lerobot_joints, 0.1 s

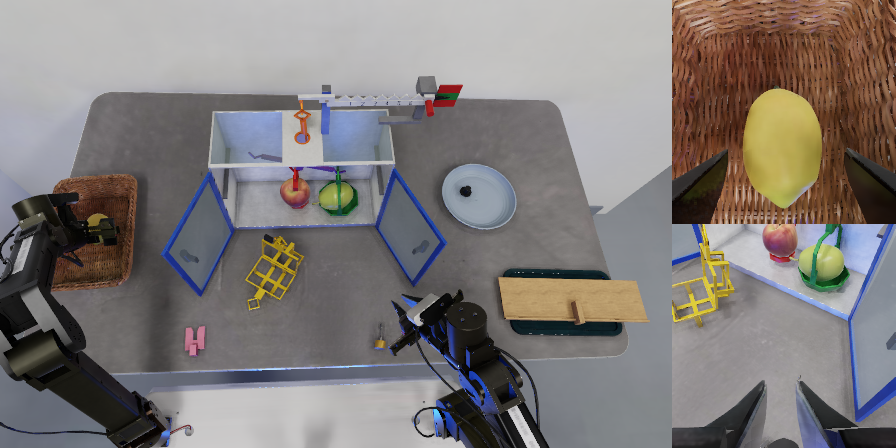R joints 19 32 33 -36 -11 -10, 214 -192 182, 66 46 -59, 57 -82 0, 19. L joints 29 110 76 -25 13 20, 428 488 62, 51 3 -86, 8 -100 2, 74. Camera 7 -18 1002, 42 -6 -91, -3 -100 5
{"right_j1.pos": 19.4, "right_j2.pos": 32.0, "right_j3.pos": 33.1, "right_j4.pos": -35.5, "right_j5.pos": -11.4, "right_j6.pos": -9.7, "right_grip.pos": 22, "left_j1.pos": 28.7, "left_j2.pos": 110.3, "left_j3.pos": 76.1, "left_j4.pos": -25.0, "left_j5.pos": 12.8, "left_j6.pos": 20.2, "left_grip.pos": 87}

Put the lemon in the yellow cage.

{"right_j1.pos": 19.4, "right_j2.pos": 32.0, "right_j3.pos": 33.1, "right_j4.pos": -35.5, "right_j5.pos": -11.4, "right_j6.pos": -9.7, "right_grip.pos": 23, "left_j1.pos": 28.5, "left_j2.pos": 111.8, "left_j3.pos": 76.3, "left_j4.pos": -23.4, "left_j5.pos": 12.1, "left_j6.pos": 19.9, "left_grip.pos": 88}
